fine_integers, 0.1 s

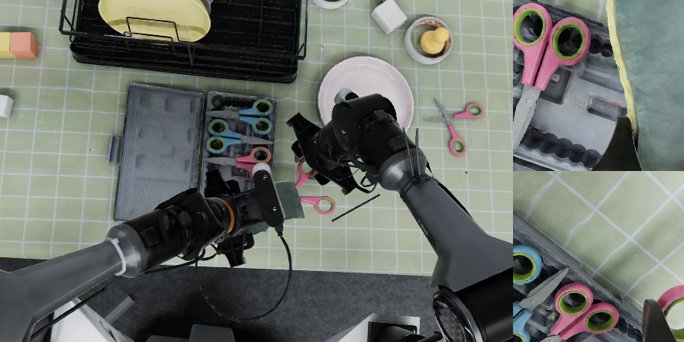R 286 -128 92, -8 12 -99, -73 -69 -3, 30. L 192 -19 90, 10 -29 -95, -94 -34 0, 53. Camera 144 17 864, 16 -7 -98, 8 -99 9
28561,-12839,9236,-28045,12028,1843,3049,19226,-1948,9006,24018,-16862,3753,5291

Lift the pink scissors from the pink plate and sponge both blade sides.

28629,-12736,9191,-28029,12054,1800,0,18713,-484,9479,24018,-16788,3867,1284
